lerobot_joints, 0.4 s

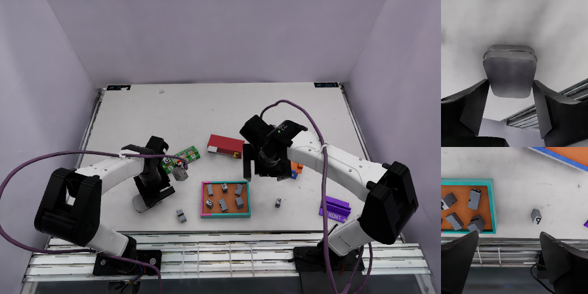R joints 43 86 71 -62 11 42, 219 -119 139, 30 0 -95, -1 -100 0, 84. L joints -18 86 46 -48 -3 42, 208 267 31, 4 3 -100, -87 -49 -6, 63. Camera -172 7 881, 56 1 -83, -2 -100 -2
{"right_j1.pos": 42.5, "right_j2.pos": 85.8, "right_j3.pos": 71.2, "right_j4.pos": -62.0, "right_j5.pos": 11.5, "right_j6.pos": 41.6, "right_grip.pos": 100, "left_j1.pos": -18.3, "left_j2.pos": 85.8, "left_j3.pos": 45.6, "left_j4.pos": -48.1, "left_j5.pos": -2.5, "left_j6.pos": 41.9, "left_grip.pos": 75}

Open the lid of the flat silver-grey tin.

{"right_j1.pos": 42.5, "right_j2.pos": 85.8, "right_j3.pos": 71.2, "right_j4.pos": -62.0, "right_j5.pos": 11.5, "right_j6.pos": 41.6, "right_grip.pos": 100, "left_j1.pos": -20.7, "left_j2.pos": 94.5, "left_j3.pos": 57.6, "left_j4.pos": -53.4, "left_j5.pos": -2.5, "left_j6.pos": -9.6, "left_grip.pos": 68}
